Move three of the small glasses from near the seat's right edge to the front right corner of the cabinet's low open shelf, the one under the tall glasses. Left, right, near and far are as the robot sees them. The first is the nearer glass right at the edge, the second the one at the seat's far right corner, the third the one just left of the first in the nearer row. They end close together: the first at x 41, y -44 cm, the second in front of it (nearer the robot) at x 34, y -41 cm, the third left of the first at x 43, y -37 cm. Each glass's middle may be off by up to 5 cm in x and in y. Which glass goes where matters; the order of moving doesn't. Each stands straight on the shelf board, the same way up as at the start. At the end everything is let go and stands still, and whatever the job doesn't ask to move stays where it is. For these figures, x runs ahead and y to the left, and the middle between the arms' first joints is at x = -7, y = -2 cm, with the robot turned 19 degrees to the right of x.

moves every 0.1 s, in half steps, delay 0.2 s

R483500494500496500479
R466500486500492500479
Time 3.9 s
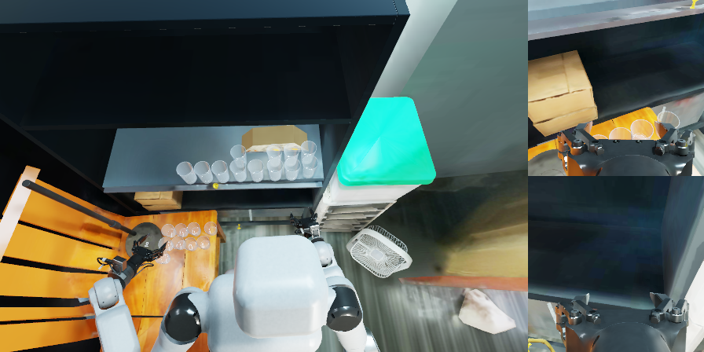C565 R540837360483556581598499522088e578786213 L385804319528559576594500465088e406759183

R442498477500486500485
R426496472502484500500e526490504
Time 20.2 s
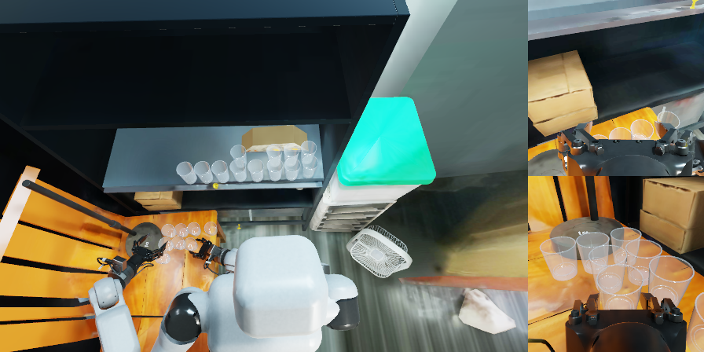C565 R404858322421550534539499592054e549798275 L385804319528559576594500465088e406759183

hold
R513488495
R524476491
R536454483502504500490
R541434480502510502490
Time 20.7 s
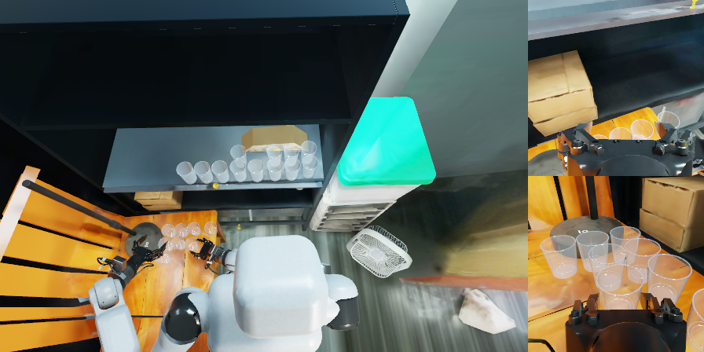C565 R406857321421551534539499592054e551798274 L385804319528559576594500465088e406759183

R565432492499518504490
R586434511499526504490e570496460
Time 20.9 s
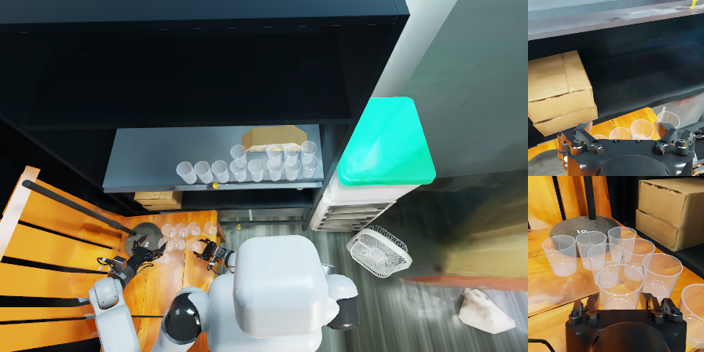C565 R411854320422552536541498591054e556798272 L385804319528559576594500465088e406759183

R598456540502532502490e565492465
R594472555501532504490
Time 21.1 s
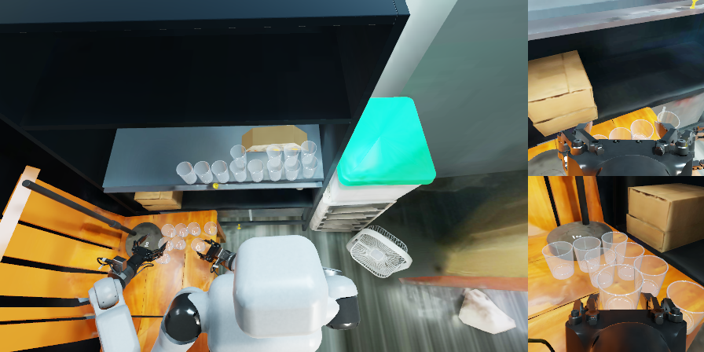C565 R419848320425551542548499587054e563798268 L385804319528559576594500465088e406759183

R596486566499534504490
R600490569500536502490
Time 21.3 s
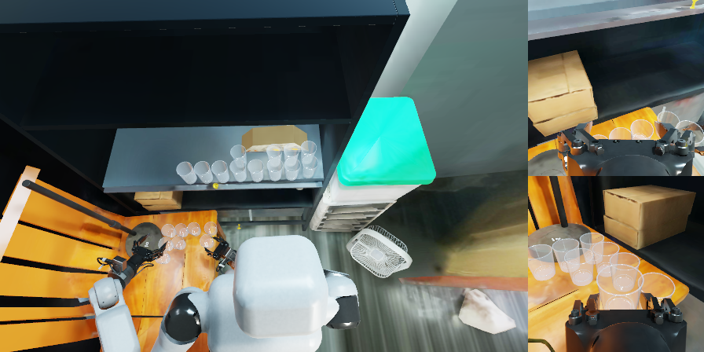C565 R429845324431551551558498581054e569797264 L385804319528559576594500465088e406759183

R598488568502538502490
R595490570502538502490
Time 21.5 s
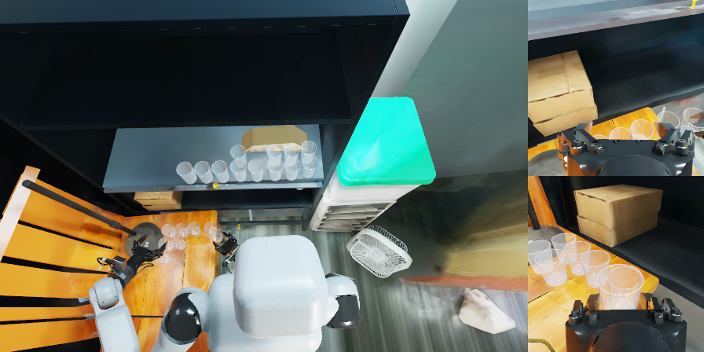C565 R440845332437551559568499573054e573797260 L385804319528559576594500465088e406759183

R595492572500538502490
R596492576500540502490
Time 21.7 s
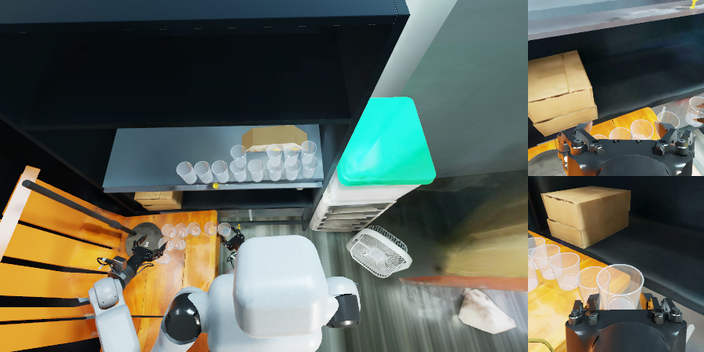C565 R447844337444551566575499566054e575796257 L385804319528559576594500465088e406759183

R594492578502540502490
R589494579500540502490
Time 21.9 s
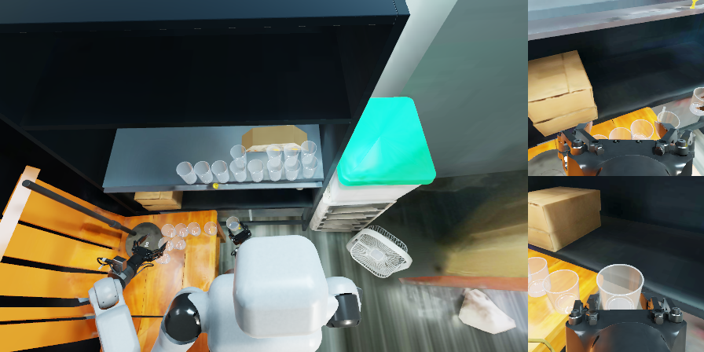C565 R460844346456551574586499552054e575796253 L385804319528559576594500465088e406759183

R589498581500540500490
R588498583500540500490
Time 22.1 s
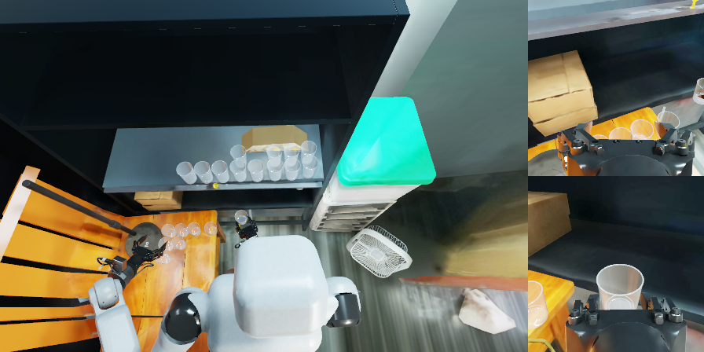C565 R470844354467550580592499539054e574797251 L385804319528559576594500465088e406759183

R588502583500538502490
R590500585502538500490
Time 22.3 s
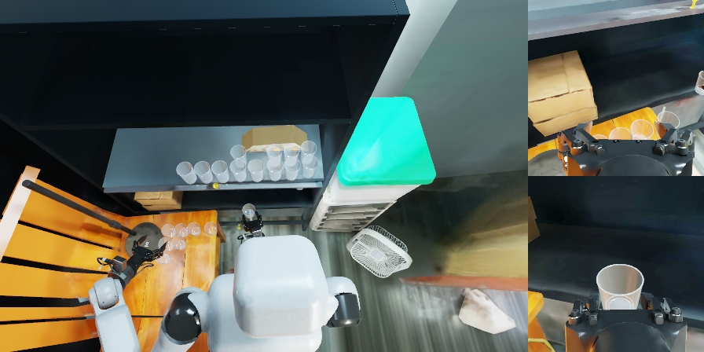C565 R479844363479551584597499525054e571798251 L385804319528559576594500465088e406759183

R592502584502538500490
R589504581500536502490e478502544
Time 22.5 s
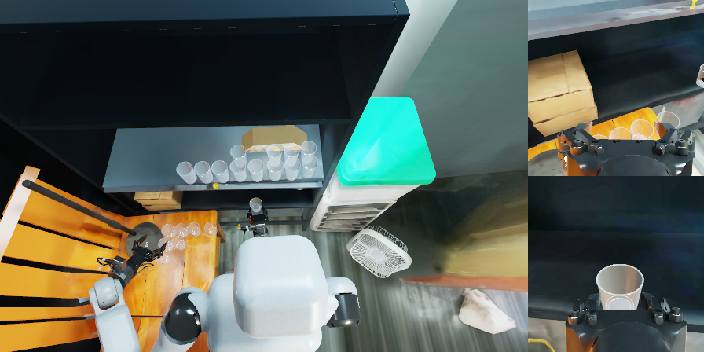C565 R488844371491551586599499511054e568799252 L385804319528559576594500465088e406759183

R595506578500534500490e488500553
R599502579502534498490
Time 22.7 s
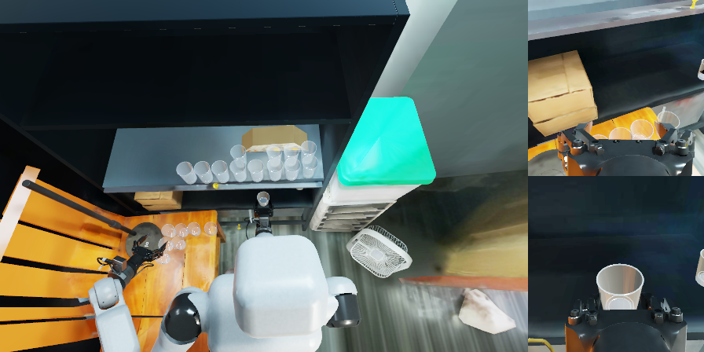C565 R498845379502551586600499498054e564799255 L385804319528559576594500465088e406759183

R590508565500530500490
R580508556500524500490
